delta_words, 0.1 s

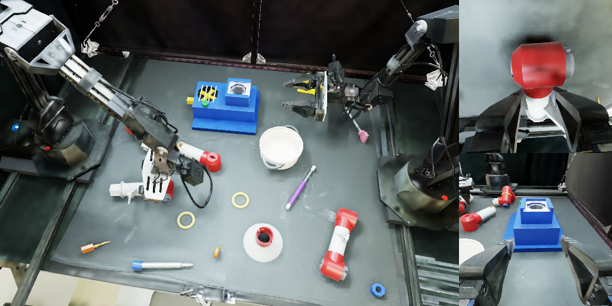R 153 679 631, -99 3 15, 15 -3 99, 63. L -228 751 374, -38 93 -2, 3 -1 -100, 33. Camera 777, -1 84 54, 100 2 0

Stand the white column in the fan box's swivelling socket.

R right 0 L right 1 up 2 tipaway 0 close 33
